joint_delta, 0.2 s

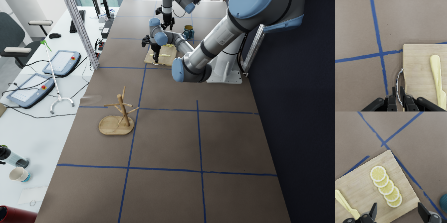R joints 43 -76 112 -92 117 96, 432 -322 121, -1 0 -100, -64 -77 0, 88. L joints -32 -153 -63 -96 -111 -58, 506 -40 56, 0 0 -100, -16 -99 0, 15. Camera 379 1117 999, 2 -58 -82, -100 -4 0

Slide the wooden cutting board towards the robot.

L503504499497502498501
